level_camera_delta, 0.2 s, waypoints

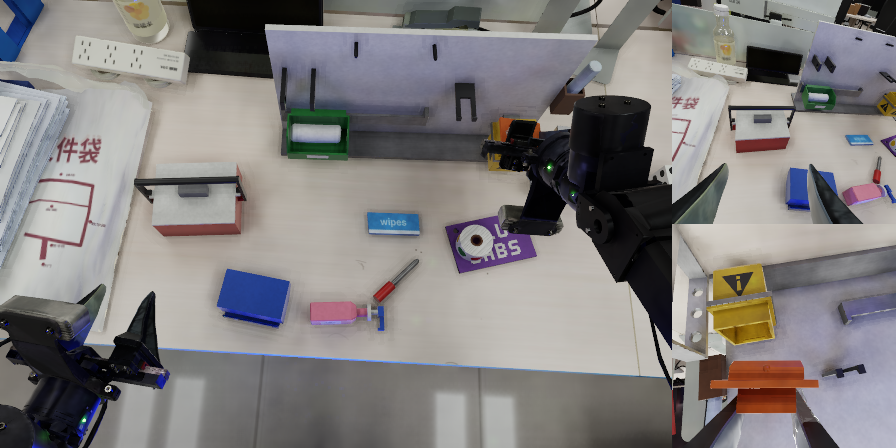R 248 595 318, -7 70 71, -99 -16 5, 34. L -218 549 98, 23 34 91, 97 -20 -16, 57. Camera 759, 1 95 31, 100 -1 0

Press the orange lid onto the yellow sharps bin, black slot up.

R514516524506498483488 L463505494489500519501
